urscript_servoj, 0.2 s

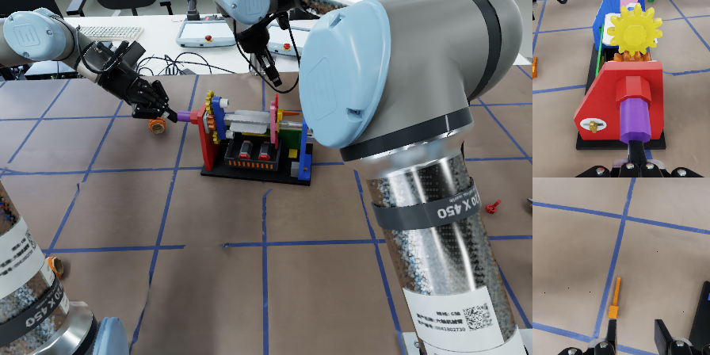R joints 113 -41 48 -95 -116 101, 733 -41 157, 13 -40 -91, -97 -23 -4, 36. L joints -75 -116 -94 -87 48 -233, 589 214 145, -14 -73 -67, -98 19 0, 0. Camera -16 -11 612, 65 0 -76, -2 -100 -2
servoj([1.9776, -0.7109, 0.8325, -1.6585, -2.0203, 1.7561]) # right
rq_move(149) # right
servoj([-1.3014, -2.0221, -1.6428, -1.5101, 0.8413, -4.0651]) # left
rq_move(255) # left

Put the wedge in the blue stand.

servoj([1.9655, -0.4931, 0.5791, -1.5257, -2.0021, 1.9043]) # right
rq_move(150) # right
rq_move(254) # left
